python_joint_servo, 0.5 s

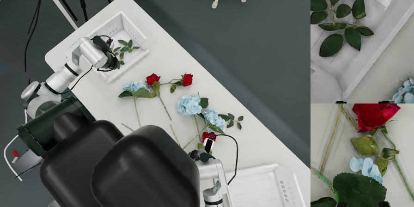R joints -22 -50 35 -128 -26 91 -57, 244 -218 151, 18 -6 -98, 39 -91 13, 27. L joints 4 44 21 -112 43 84 56, 242 460 178, 20 9 -98, 55 -83 3, 27. Camera 153 20 1056, 13 13 -98, 72 -69 0
right.servo_j([-0.375, -0.864, 0.619, -2.227, -0.461, 1.583, -1.001])
right.gripper.move(0.027)
left.servo_j([0.071, 0.762, 0.361, -1.957, 0.743, 1.465, 0.976])
left.gripper.move(0.027)

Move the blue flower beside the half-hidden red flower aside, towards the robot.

right.servo_j([-0.454, -0.765, 0.698, -2.172, -0.397, 1.685, -0.886])
right.gripper.move(0.026)
left.servo_j([0.040, 0.719, 0.311, -2.052, 0.682, 1.565, 0.821])
left.gripper.move(0.026)
